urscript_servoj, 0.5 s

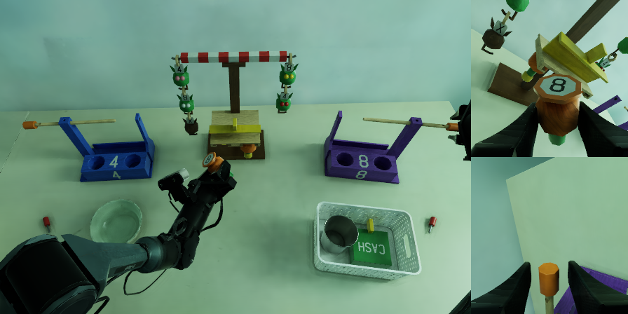R joints -30 127 -113 15 50 62, 506 -552 162, 57 -9 -82, -81 12 -57, 41. L joints -43 111 -43 -29 -55 -31, 400 39 150, 92 -34 -18, -13 -72 68, 42. Camera 16 -12 766, 56 1 -83, 0 -100 -2
servoj([-0.5188, 2.2195, -1.9706, 0.2580, 0.8809, 1.0780]) # right
rq_move(150) # right
servoj([-0.7536, 1.9379, -0.7464, -0.4999, -0.9553, -0.5441]) # left
rq_move(147) # left

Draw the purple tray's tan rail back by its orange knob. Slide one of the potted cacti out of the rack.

servoj([-0.5188, 2.2160, -1.9642, 0.2585, 0.8809, 1.0780]) # right
rq_move(147) # right
servoj([-0.8200, 1.8854, -0.7857, -0.6938, -0.9262, -0.8244]) # left
rq_move(175) # left
